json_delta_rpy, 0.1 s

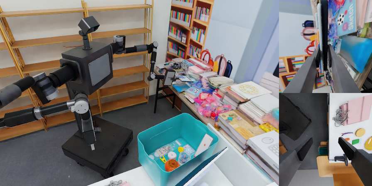R 436 -469 301, 0 0 -100, 72 -69 0, 54. L 614 610 179, 73 65 -22, -13 -18 -98, 12. Base. Camera 904 -867 997, -37 74 -56, 90 44 0

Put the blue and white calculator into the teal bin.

{"left": {"position": {"x": 14.9, "y": -15.1, "z": 19.7}, "rotation": {"roll": -4.4, "pitch": 3.1, "yaw": 0.1}, "grip": 0.00}}
